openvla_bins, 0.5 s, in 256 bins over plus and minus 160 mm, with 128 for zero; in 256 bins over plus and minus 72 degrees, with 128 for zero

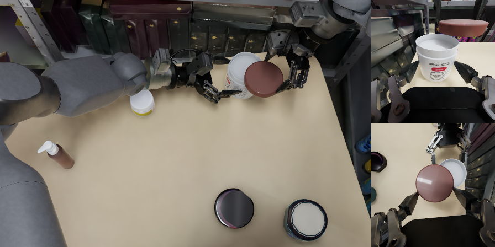R 208 -114 912, -33 42 85, -23 -91 36, 87. L 135 -123 992, 94 -3 35, 16 92 -36, 88. Camera 928, 0 -37 -93

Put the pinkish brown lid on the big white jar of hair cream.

107 101 142 129 128 129 203 128 128 128 128 128 128 230
